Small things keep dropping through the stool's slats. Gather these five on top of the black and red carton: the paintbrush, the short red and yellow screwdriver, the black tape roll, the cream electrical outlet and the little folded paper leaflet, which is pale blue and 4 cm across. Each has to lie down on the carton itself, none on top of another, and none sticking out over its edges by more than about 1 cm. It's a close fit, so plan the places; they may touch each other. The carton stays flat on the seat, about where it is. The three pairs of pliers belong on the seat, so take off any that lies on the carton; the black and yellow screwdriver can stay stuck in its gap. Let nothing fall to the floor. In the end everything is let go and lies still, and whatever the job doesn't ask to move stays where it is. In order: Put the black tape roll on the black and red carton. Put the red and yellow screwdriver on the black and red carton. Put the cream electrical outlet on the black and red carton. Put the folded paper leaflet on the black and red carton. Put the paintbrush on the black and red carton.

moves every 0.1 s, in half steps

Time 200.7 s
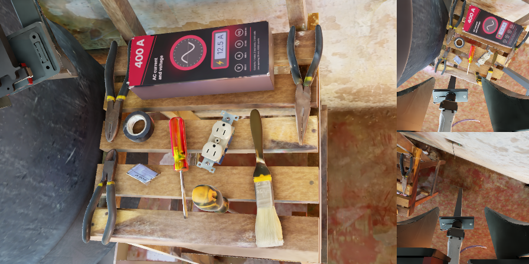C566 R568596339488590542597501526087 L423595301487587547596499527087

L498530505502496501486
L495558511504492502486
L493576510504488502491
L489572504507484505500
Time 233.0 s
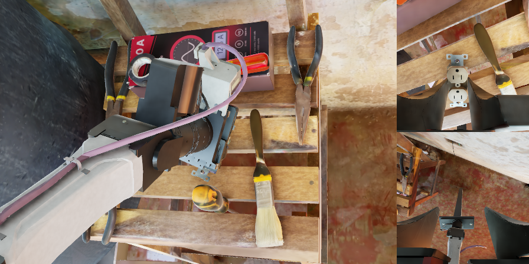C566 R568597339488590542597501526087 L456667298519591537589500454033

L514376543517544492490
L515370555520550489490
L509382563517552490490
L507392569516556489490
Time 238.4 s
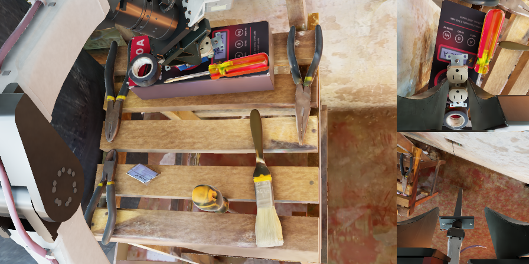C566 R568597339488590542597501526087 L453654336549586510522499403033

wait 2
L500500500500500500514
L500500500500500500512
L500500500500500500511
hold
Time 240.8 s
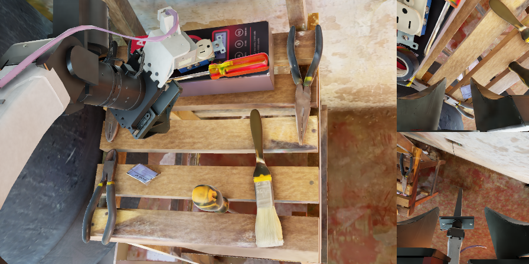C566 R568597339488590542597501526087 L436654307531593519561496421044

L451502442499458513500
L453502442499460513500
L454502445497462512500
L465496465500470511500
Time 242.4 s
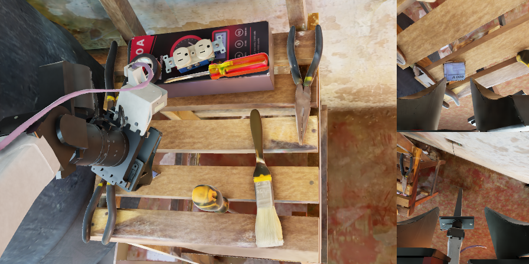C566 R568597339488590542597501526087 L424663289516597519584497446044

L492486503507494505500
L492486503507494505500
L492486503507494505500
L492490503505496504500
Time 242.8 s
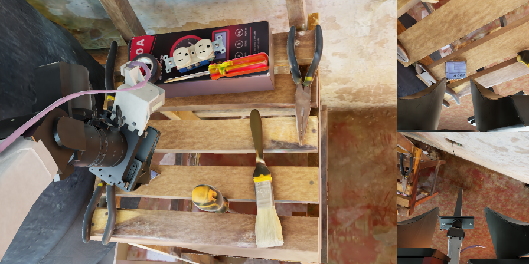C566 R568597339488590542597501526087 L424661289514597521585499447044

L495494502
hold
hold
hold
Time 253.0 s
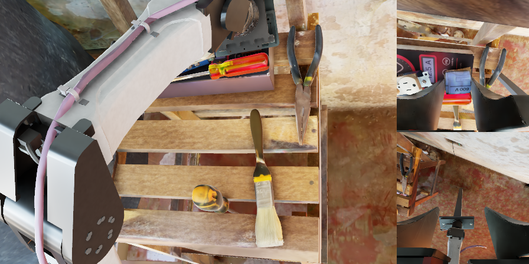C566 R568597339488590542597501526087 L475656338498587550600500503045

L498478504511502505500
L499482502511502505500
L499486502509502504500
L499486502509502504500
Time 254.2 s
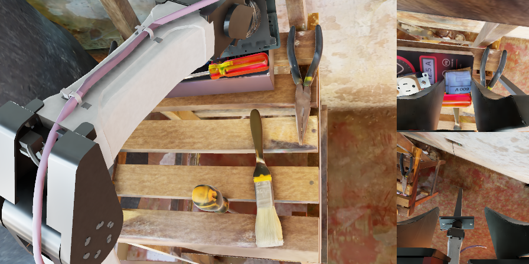C566 R568597339488590542597501526087 L475656338496585553600503503045

L499486502
L500488500
L502490501
L503494499
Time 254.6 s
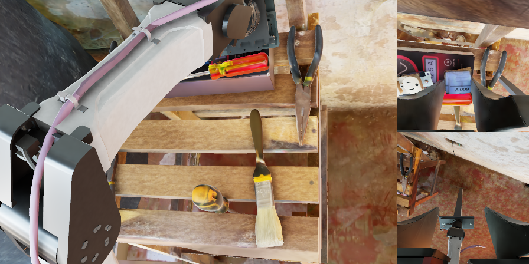C566 R568597339488590542597501526087 L474654338496584554600503503045

hold
hold
hold
L503500499499502497514
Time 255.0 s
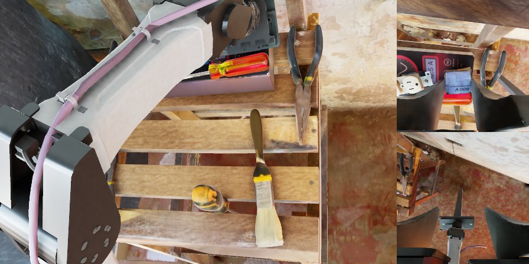C566 R568597339488590542597501526087 L474654338496584554600503503047

L500500500499502497512
L500500500499500497508
hold
hold
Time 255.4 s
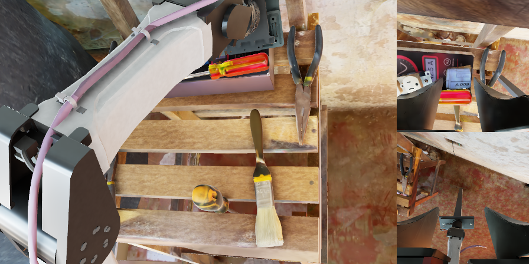C566 R568597339488590542597501526087 L475654338497584554600503502057

hold
L500486500
L500472500
L499446502
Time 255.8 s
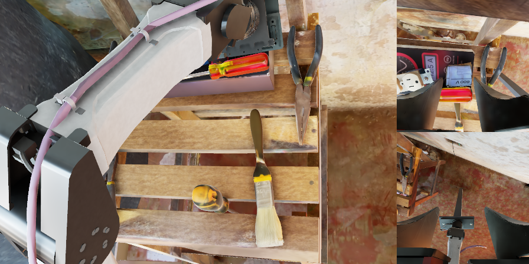C566 R568597339488590542597501526087 L474654336496586552600503502057

L504420511
L509426489508500497500
L509448460509498500500
L503476429
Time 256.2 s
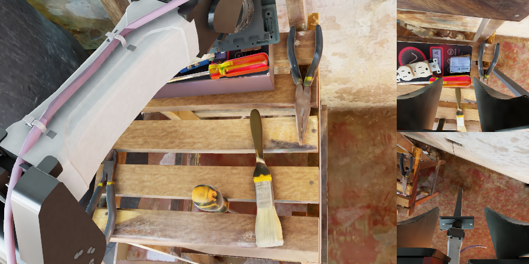C566 R568597339488590542597501526087 L474644332498584554600502501057

L500502441498496505500
L495512441497492507500
L491514435497490507500
L491512415497490507500
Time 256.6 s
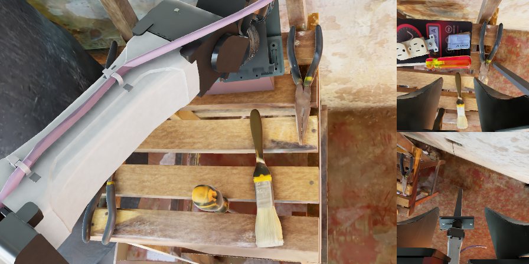C566 R568597339488590542597501526087 L475645321496585552600505500057

L493502442499492506500
L492502444499490506500
L490508434499490508500
L489514415498490510500
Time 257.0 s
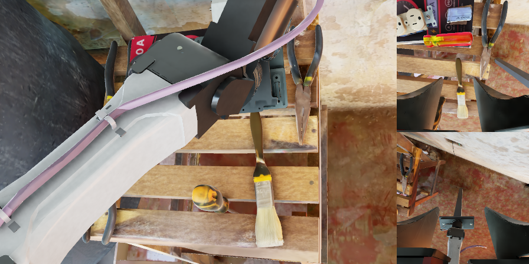C566 R568597339488590542597501526087 L475645309494586551600507500057

L493508442499490506500
L491506446501488507500
L488508438499488508500
L488512418498490510500
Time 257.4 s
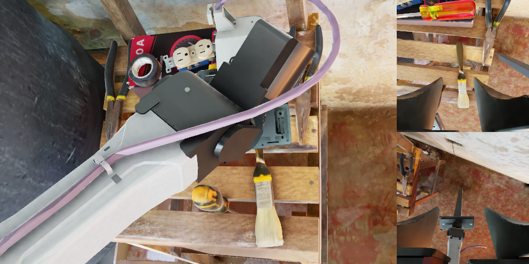C566 R568597339488590542597501526087 L474646297491587549600509501057

L491506446502490505500
L492512448502488505500
L489522441500488509500
L488528427500490511500
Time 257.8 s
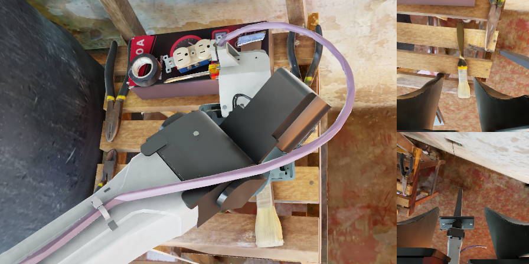C566 R568597339488590542597501526087 L474647286489587548599511501057

L489520449501490507500
L491528476505488504500
L492536494505488504500
L491544496502492505500
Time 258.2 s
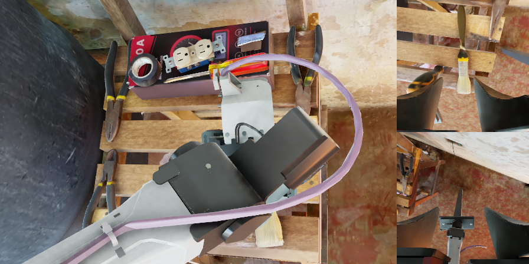C566 R568597339488590542597501526087 L474651281488587548599511504057

L492540499502494505500
L493538497501494507500
L493534497500496509500
L492532499500496509500
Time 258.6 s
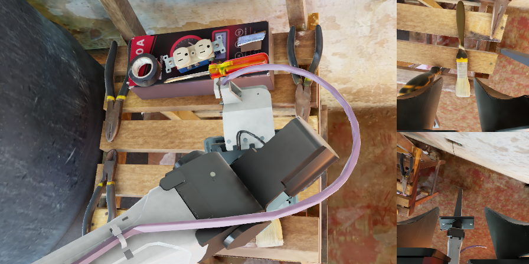C566 R568597339488590542597501526087 L474655280489587549599510504057

L492534499500496509500
L492536499500496511500
L490536498500496511500
L489530500500496511500
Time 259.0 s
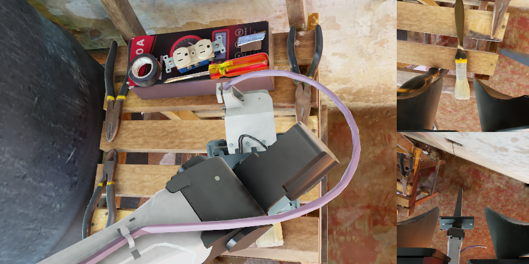C566 R568597339488590542597501526087 L474657280489586549599510504057

L489524500500496511500
L493520501500496511500
L493520501500496511500
L493518501500496509500
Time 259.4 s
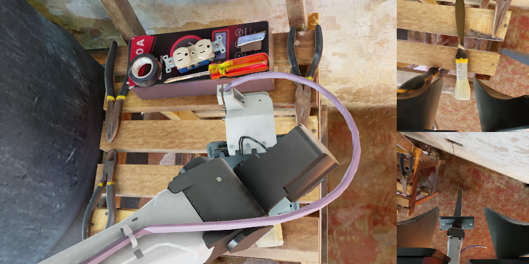C566 R568597339488590542597501526087 L474658279489587549599511504057

L492518503500496509500
L493514501501496507500
L495508502
L497504501
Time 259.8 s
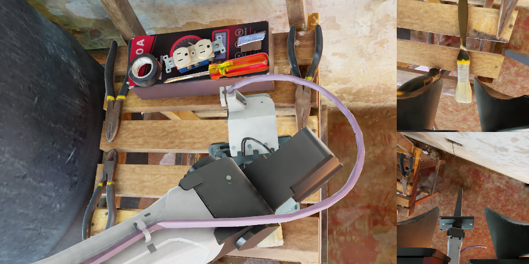C566 R568597339488590542597501526087 L473660280485586549599514506057

hold
hold
hold
hold
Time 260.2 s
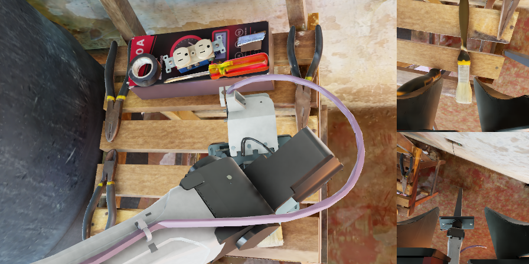C566 R568597339488590542597501526087 L473660280485586549599514507057

L504516495497500501488
L508528492497500501488
L508534491497500501493
L506522492
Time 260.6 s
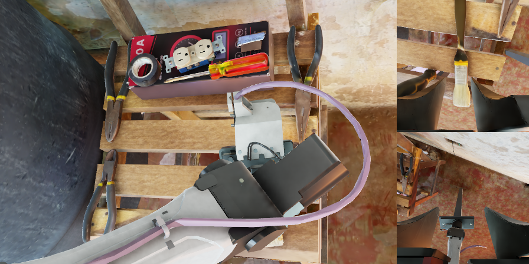C566 R568597339488590542597501526087 L474664279484586549599515506046

L502518496
L503516499
L499520497
L499520497
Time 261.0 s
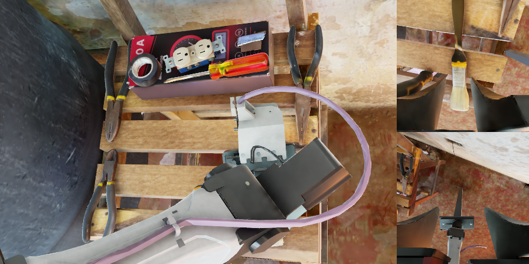C566 R568597339488590542597501526087 L474667279484586549599514506046

L498518499
L498516499
L498514499
L498508499
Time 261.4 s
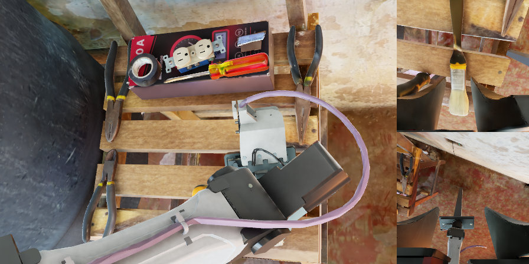C566 R568597339488590542597501526087 L474670279484586549599514506046

hold
hold
hold
L500500500500498500460
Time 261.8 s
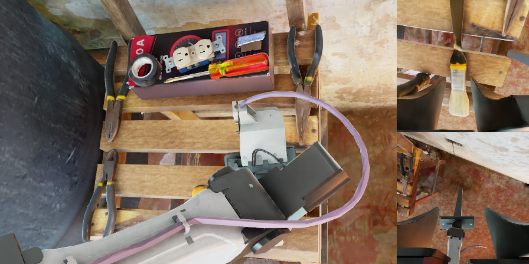C566 R568597339488590542597501526087 L474670278484586549599514506037

L500500500500498500460
L500500500500500500473
L500500500500500500474
L500500500500500500474
hold
L500478500
L500456500
L505414502501516498490
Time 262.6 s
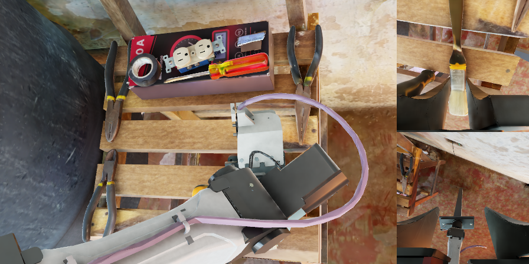C566 R568597339488590542597501526087 L471669276480587546598520506027

L523372512505530489490
L533346519507544484490
L530342517506552485490
L513356525503558493490
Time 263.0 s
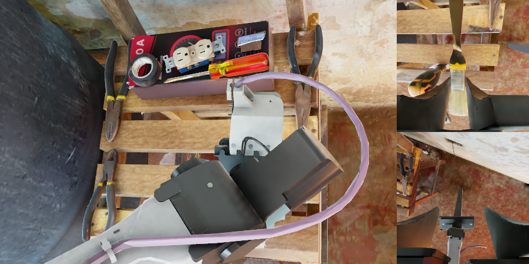C566 R568597339488590542597501526087 L473649278492586550598516489027

L502364540502560495490
L486396562502556496490
L477426568502556496490
L473448567501552498490
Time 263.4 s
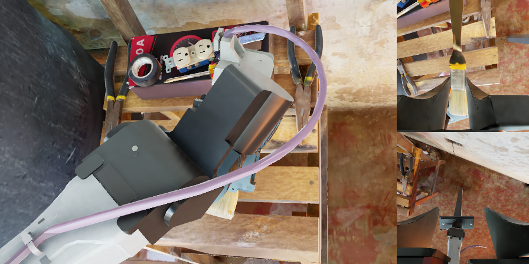C566 R568597339488590542597501526087 L469637287502587549594516469027

L478450569502554495490
L484446576503554493490
L486450577505554493490
L485458579505554493490
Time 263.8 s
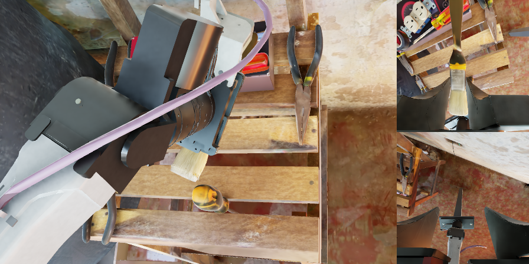C566 R568597339488590542597501526087 L462633299511588547587514452027

L485460579503556493490
L485458579505554493490
L487456579506554492490
L484458576506554492490
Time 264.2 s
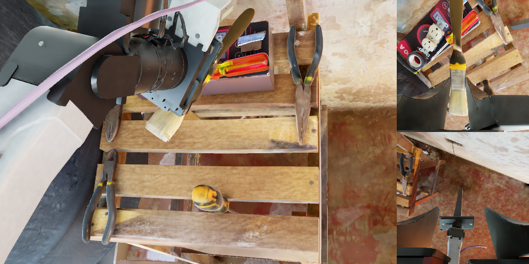C566 R568597339488590542597501526087 L456631312520588542576513437027

L483458578508552492490
L483456578508552492490
L482454580508552491490
L482456582511550490490
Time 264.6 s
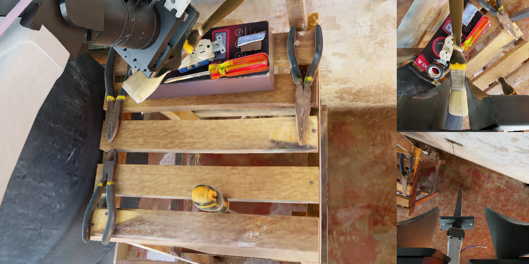C566 R568597339488590542597501526087 L450628323528589535563510423027

L481456583511550490490
L481456583511552490490
L483456584513550490490
L481476583516550489490
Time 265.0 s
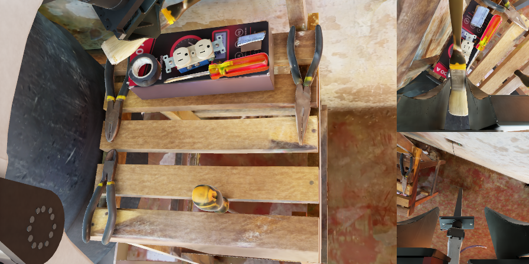C566 R568597339488590542597501526087 L445625336535589527548508413027

L482494582516552489490
L485502568514548489490
L497526547513546490490
L508540527514546489490
